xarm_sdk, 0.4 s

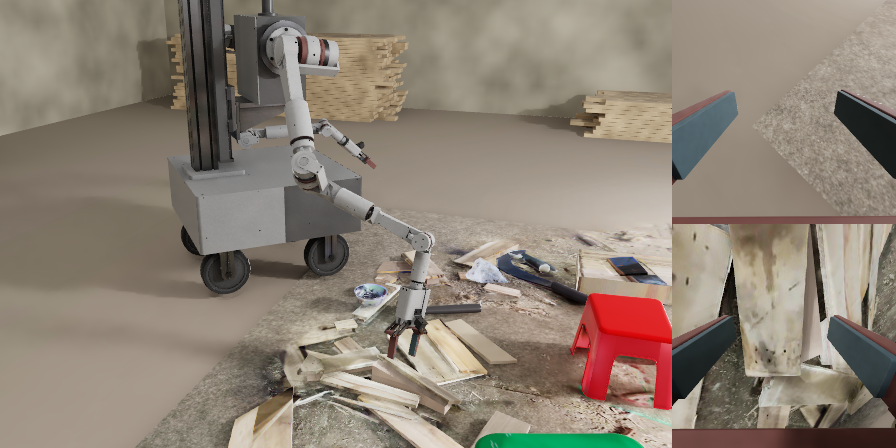R 121 -861 70, -28 -16 -95, -91 -29 31, 78. L 646 395 238, 75 1 -66, 0 -100 -2, 78. Base. Camera -604 -2114 972, 37 86 -34, 92 -39 0
right.set_servo_cartesian([120.8, -860.7, 70.5, 161.8, -3.6, -71.3])
right.set_gripper_position(843)
left.set_servo_cartesian([645.6, 395.4, 238.1, -178.5, -48.5, -1.2])
left.set_gripper_position(850)
base.move(0.0, 0.0, 0.0)

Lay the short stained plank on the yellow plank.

right.set_servo_cartesian([120.5, -860.8, 60.0, 161.9, -3.8, -71.3])
right.set_gripper_position(849)
left.set_servo_cartesian([645.4, 395.5, 238.0, -178.5, -48.5, -1.3])
